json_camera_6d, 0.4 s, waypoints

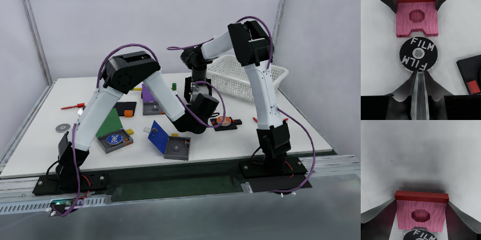R 74 -71 1151, 1 56 83, 100 4 -4, 62. L 69 -6 1051, 7 -31 95, 100 3 -6, 12. Camera 607, 0 -83 -56
{"right": {"position": [0.074, -0.071, 1.151], "rotation": [0.055, -0.826, 0.561, 0.998, 0.039, -0.040], "gripper": 0.062}, "left": {"position": [0.069, -0.006, 1.051], "rotation": [0.005, -0.951, -0.310, 0.998, 0.026, -0.063], "gripper": 0.012}}

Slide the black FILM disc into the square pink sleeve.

{"right": {"position": [0.074, -0.071, 1.151], "rotation": [0.054, -0.826, 0.561, 0.998, 0.039, -0.039], "gripper": 0.022}, "left": {"position": [0.070, -0.015, 1.066], "rotation": [0.020, -0.951, -0.310, 0.997, 0.042, -0.064], "gripper": 0.012}}
